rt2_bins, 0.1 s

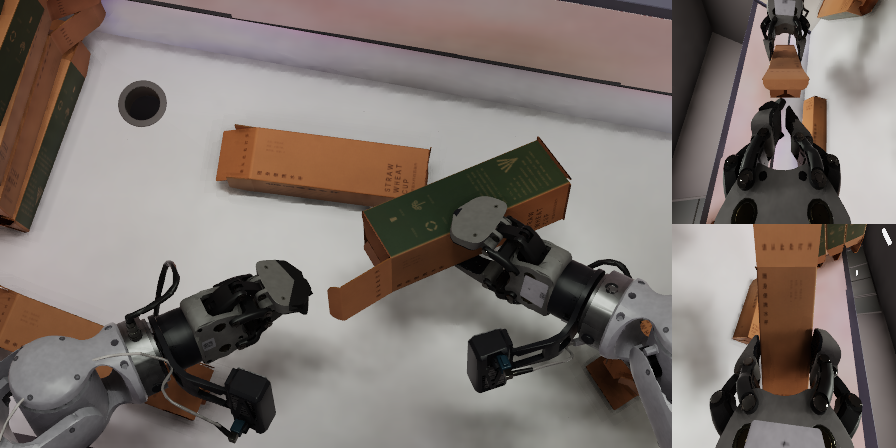R 430 -103 211, 32 90 -29, 39 15 91, 67. L 347 46 227, 58 -80 -14, -40 -14 -91, 0. Camera 205 -19 1293, 19 4 -98, 19 -98 0

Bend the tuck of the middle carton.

0 128 128 128 128 128 128 121 122 122 133 128 128 128 255
